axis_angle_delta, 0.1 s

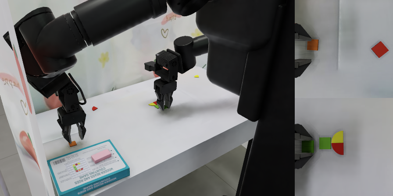R 315 -9 24, 0 0 -100, -2 -100 0, 24. L 328 393 34, 0 0 -100, -10 -100 0, 35. Camera -466 644 674, 69 -50 -52, -59 -81 0

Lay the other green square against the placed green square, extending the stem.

right position: 0.0 0.2 -0.2; rotation: -0.63 -0.76 0.15 0.3; gripper: 1.9
left position: -0.1 0.5 0.0; rotation: -0.24 0.87 -0.43 0.3; gripper: 3.6
